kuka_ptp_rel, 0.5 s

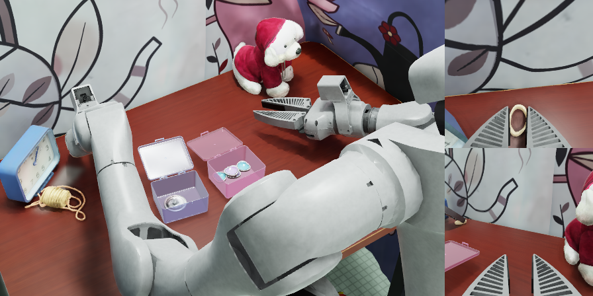R joints -91 -19 8 -109 14 -13 29, 433 -201 54, 86 44 -25, 45 -89 0, 34. L joints 40 16 19 -83 -32 59 12, 613 159 21, 72 -13 -68, -18 -98 0, 24. Base. Camera -455 547 1004, 60 -43 -68, -58 -81 0

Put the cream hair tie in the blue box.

R: GRIP(34.5)
L: PTP_REL {A1 4.09, A2 0.49, A3 -2.87, A4 -9.88, A5 -0.79, A6 1.93, A7 3.30}
L: GRIP(0.0)
